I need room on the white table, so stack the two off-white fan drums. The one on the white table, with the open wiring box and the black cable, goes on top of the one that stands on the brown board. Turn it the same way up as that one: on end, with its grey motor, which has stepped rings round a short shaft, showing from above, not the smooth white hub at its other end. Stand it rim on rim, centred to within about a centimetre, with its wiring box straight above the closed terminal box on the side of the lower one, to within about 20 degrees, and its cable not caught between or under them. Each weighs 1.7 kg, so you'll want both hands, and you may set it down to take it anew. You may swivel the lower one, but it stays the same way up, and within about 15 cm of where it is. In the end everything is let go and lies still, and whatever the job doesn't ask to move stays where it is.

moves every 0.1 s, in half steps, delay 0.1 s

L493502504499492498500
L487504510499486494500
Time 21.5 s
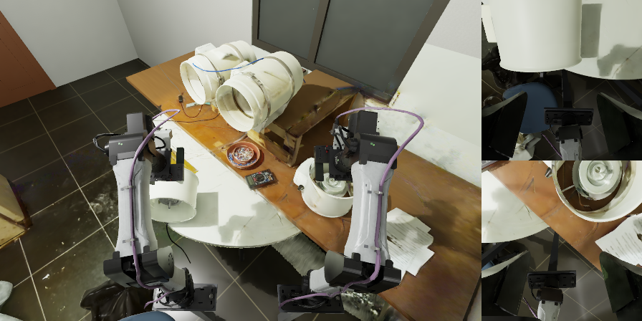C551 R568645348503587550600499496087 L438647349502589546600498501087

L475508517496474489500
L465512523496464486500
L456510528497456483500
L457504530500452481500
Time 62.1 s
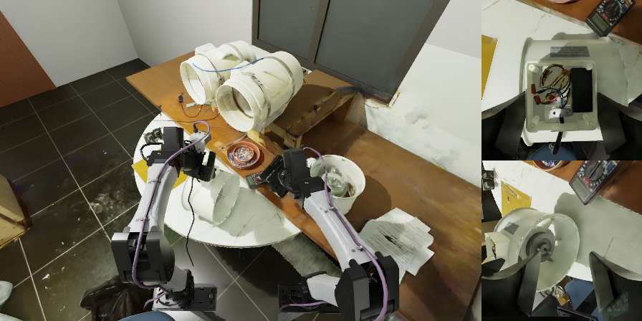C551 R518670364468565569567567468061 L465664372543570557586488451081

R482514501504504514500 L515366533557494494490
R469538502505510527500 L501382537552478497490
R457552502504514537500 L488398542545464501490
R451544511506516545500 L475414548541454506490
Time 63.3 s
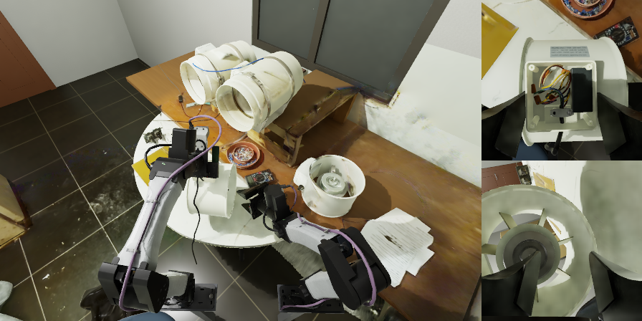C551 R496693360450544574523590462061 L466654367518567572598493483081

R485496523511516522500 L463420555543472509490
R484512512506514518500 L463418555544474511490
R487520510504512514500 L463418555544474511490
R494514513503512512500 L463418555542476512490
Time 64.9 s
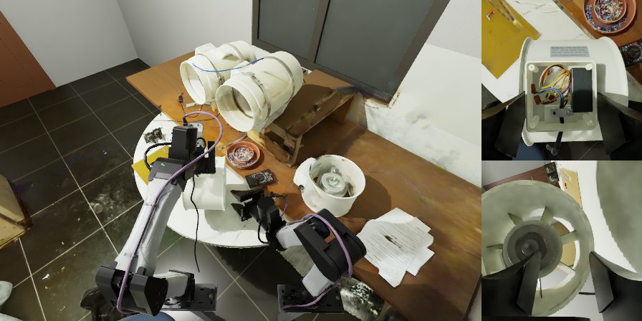C551 R488694361447528580499594466061 L460649369502562578600501497081

R506512506 L506460538524502497490
R502504503 L506460538523500496490
L506460538523500496490
L508462537523500496490
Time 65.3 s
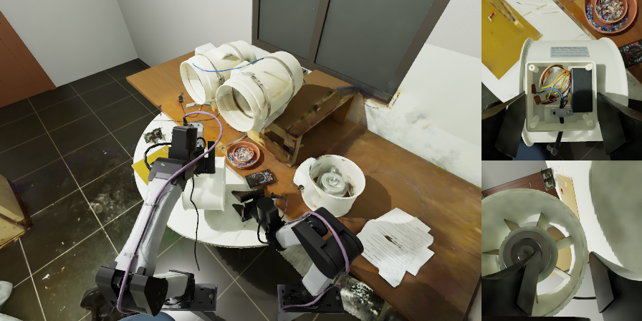C551 R489696361450530581500594465061 L460649369502562578600501496081

L506462538523500496490
L506462538523500496490
L508462537523500496490
L508462537523500496490
L508462537523500496490
R500500500 L500500500500500500490
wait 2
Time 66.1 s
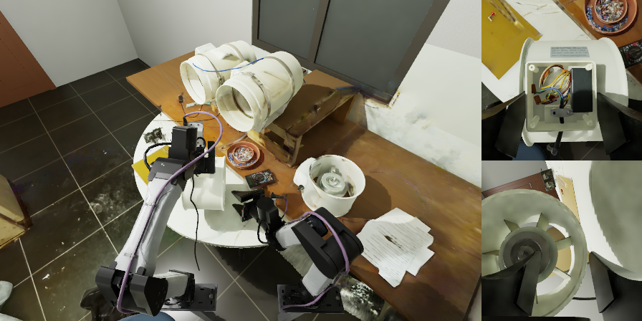C551 R489696361450530581500594465061 L460649368502563578600501496081

L501498506
L503492512506500499490
L503488517509500499490
L504486519511500498490
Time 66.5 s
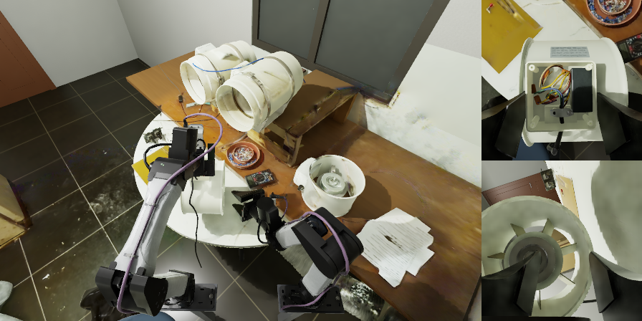C551 R489696361450530581500594465061 L460650367502566576600502496081

L504486519511500498490
L504478519511500498490
L504472519511500498490
L504460519511500498490
L504452519511500498490
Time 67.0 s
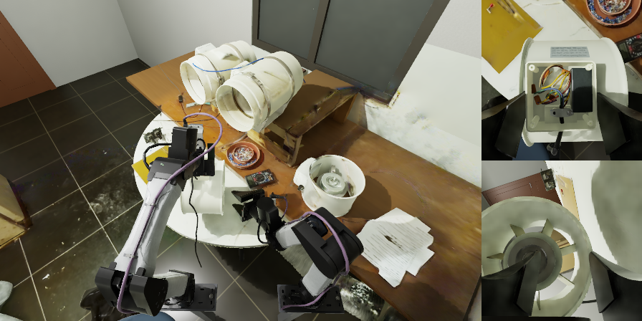C551 R489696361450530581500594465061 L460649366502565576600502496081

L503450521511500498490
L505456525506500499490
L505470527
L505482527
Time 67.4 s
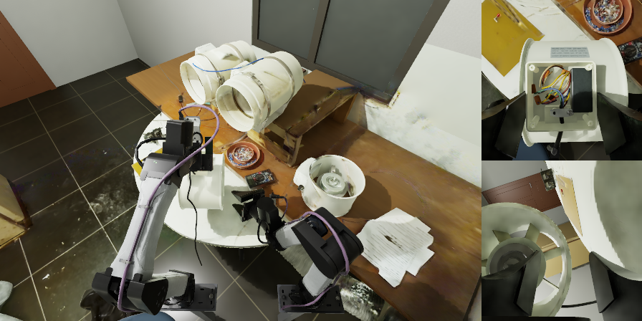C551 R489696361450530581500594465061 L459640366502562578600501496081

L505494525
L505500525
L505504525
L505506527
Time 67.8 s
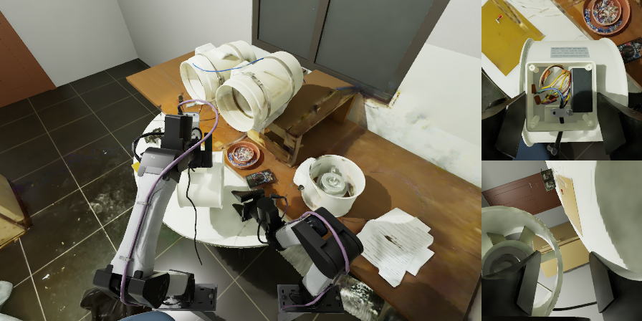C551 R489696361450530581500594465061 L459637365502563578600502496081

L507504531
L507502531
L506502534
L507500531506500499490
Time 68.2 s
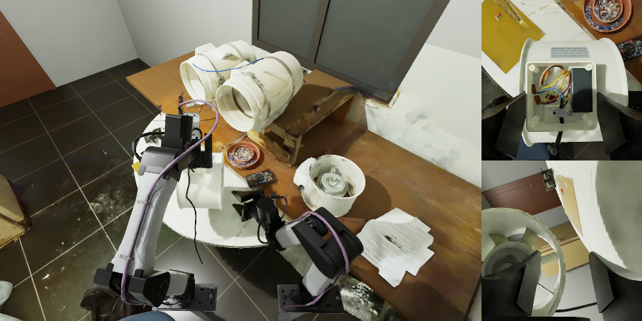C551 R489696361450530581500594465061 L459638365502564576600502496081

L506494526508500498490
L503486521512500497490
L504482519512500497490
L504482519512500497490
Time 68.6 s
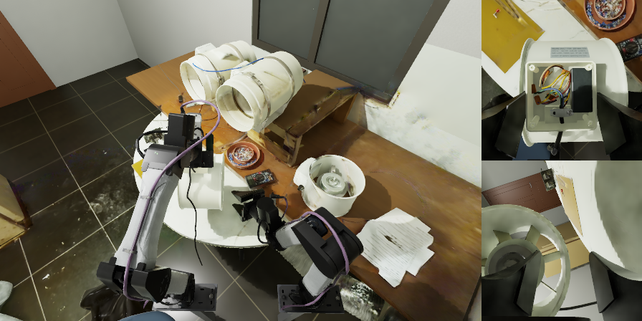C551 R489696361450530581500594465061 L460640367501566575600502496081

L504482519512500497490
L504482519512500497490
L504482519512500497490
L504482519512500497490
L504482519512500497490
L504482519512500497490
R487500501501500502500 L504482519512500497490
R472500500502498503500 L504482519512500497490
R454500502504496507500 L504482519512500497490
R443490506507496512500 L504482519512500497490
R452476512508500514500 L504482519512500497490
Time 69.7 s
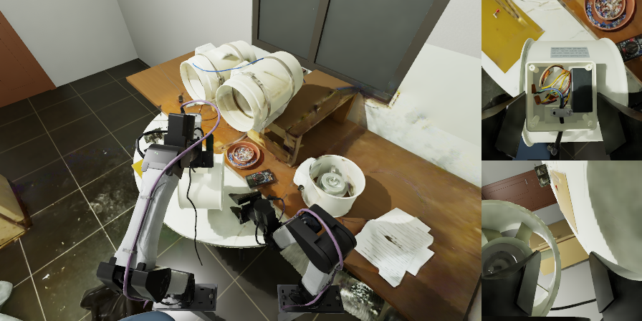C551 R485699360447532579502593464061 L460640367501566575600502496081

R458470516509502515500 L504482519512500497490
R465468516509504515500 L504482519512500497490
R464474514506504515500 L504482519512500497490
R469478511505504513500 L504482519512500497490
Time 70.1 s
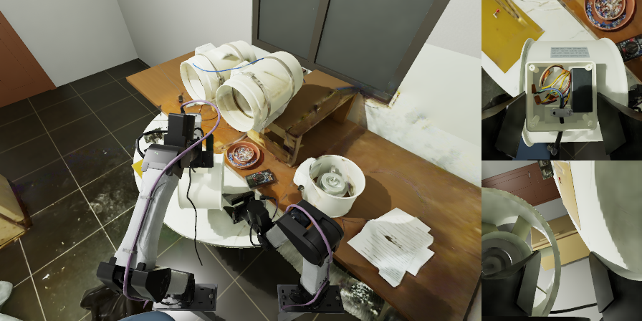C551 R478699360445527579500594467061 L460640367501566575600502496081

R472476512504504514500 L504482519512500497490
R479478512503504512500 L504482519512500497490
R479478512502504511490 L504482519512500497490
R478480511503502510490 L505480520512500497490
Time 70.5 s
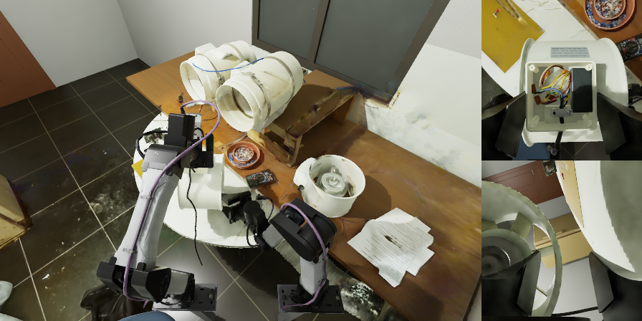C551 R476699361444525579498595468059 L460640366501566575600502496081

R476482510503502510493 L503478521514500496490
R482486508501502509460 L503478521515500498490
R489486509501504509460 L503478521515500498490
R492482510501504509465 L503478521515500498490
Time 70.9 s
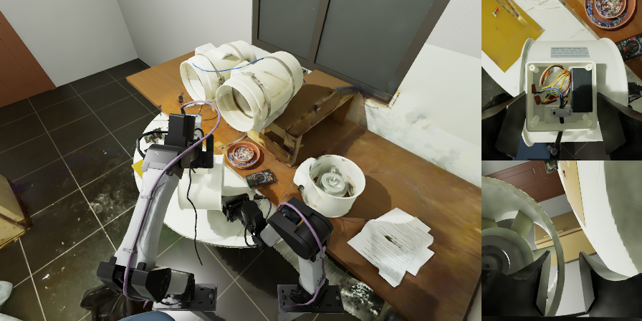C551 R474698361443524579497595469025 L460641366501567574600502496081

R493486509501504506486 L503472521517500497490
R492482507503502505487 L503472521517500497490
R492482507503502505487 L503472521516500495490
R492484507503502505490 L504472523516500495490
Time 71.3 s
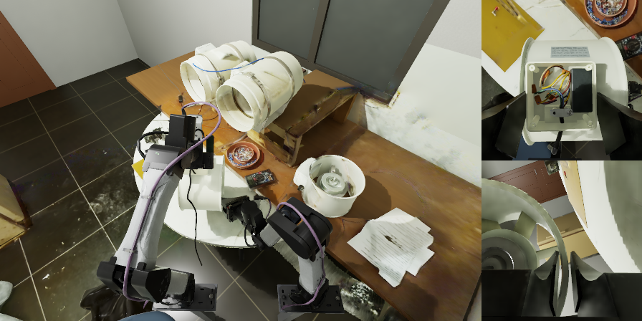C551 R474698361443524579495595468014 L460641366501567574600503496081

R492484507 L504474523516500495490
R494486506 L507476524514500496490
R496488505 L508478525514500496490
R498492504 L510480524513500495490
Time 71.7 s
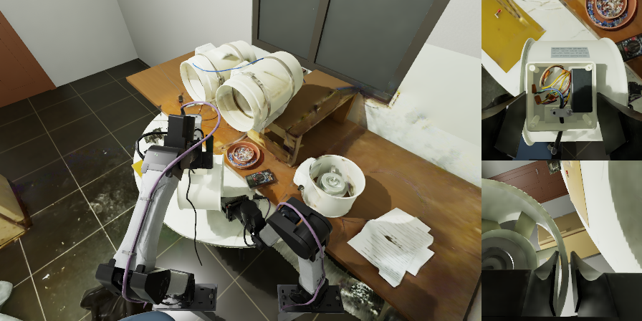C551 R473697361443523579494595469014 L459640366501566575600504496081

R498492504 L507482524511500496490
R499492503 L507482524511500496490
R499492503 L507482524511500496490
R499494503 L507482524511500496490
R499494503 L507482524511500496490
R499494503 L507482524511500496490
R501494502 L506482522511500496490
R500494500 L506482522511500496490
R500494500 L506482522511500496490
R500494500 L506482522511500496490
R500496500 L506482522511500496490
R500496500 L508482521511500496490
R500496500 L508482521511500496490
R500496500 L508482521511500496490
R500496500 L505482520511498496490
R500496500 L505482520511498496490
R511488498500500496490 L506478522510500489490
R523480496498502489490 L508472521510500485490
R547464489498502480490 L516462519506502475490
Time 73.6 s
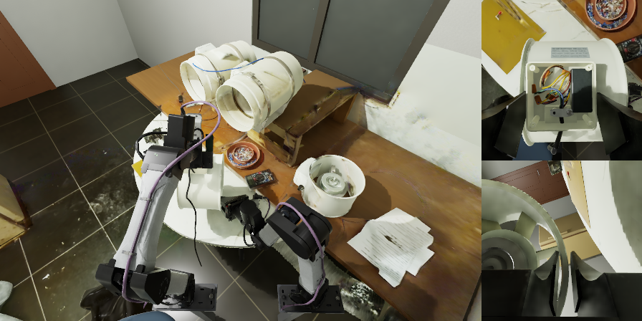C551 R473697362444523580494595468014 L459640366501565576600503496081

R569452482497502472490 L524456516506502466490
R559466481499500475490 L524468513504504472490
R563478472496498470490 L529480506499504470490
R563486465494496466490 L527494503493504472490
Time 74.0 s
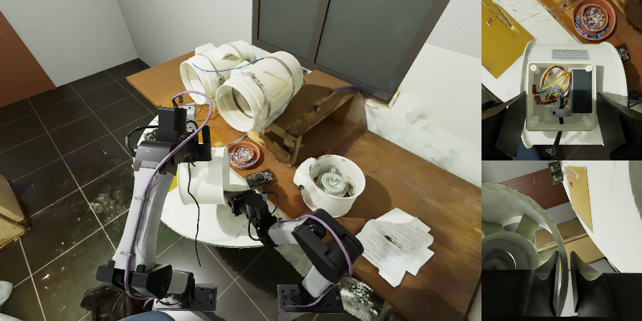C551 R481688362450528582499595468014 L461632367509561578600492495081

R570484458490494464490 L528496500491502468490
R577478457494492462490 L535492493491504466490
R578474456495492461490 L535492488491504466490
R575472453494490462490 L532492488491502466490
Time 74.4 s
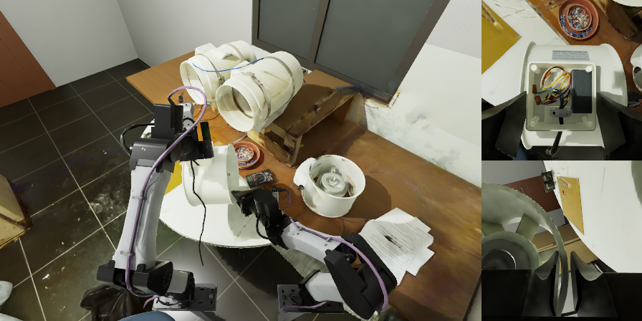C551 R491683358455537582511593464014 L465630366518562577598479494081

R552482462495490468490 L524496493493500472490
R552478462495488468490 L524494490493500472490
R555472460495488468490 L527494486494498471490
R568464455496488463490 L533490481494498466490
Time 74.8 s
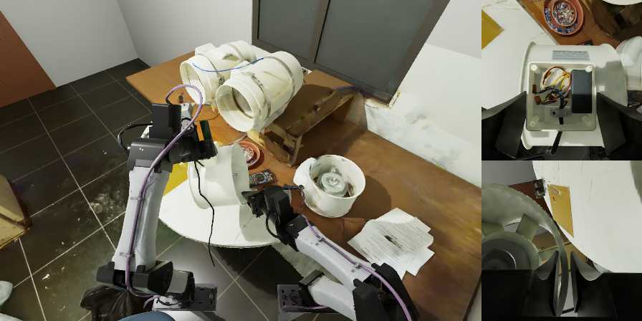C551 R501678354461545580521589461014 L468629364525562574594467495081

R554470461498488469490 L529488483497500472490
R553468459499486468490 L529488478497500472490
R559464458498486466490 L530490473496498470490
R569460452498486462490 L539492468496498465490
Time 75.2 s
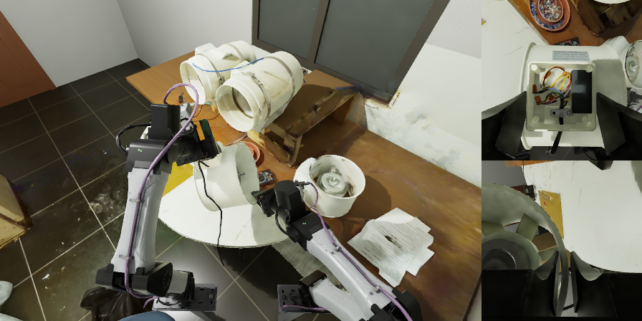C551 R511671351467551579532585458014 L472627361533560573589455496081

R555472456498486469490 L533496473497498472490
R559474454497488467490 L539502475497500472490
R566474454496488465490 L543506479496500470490
R578466451495490461490 L549506478496500465490
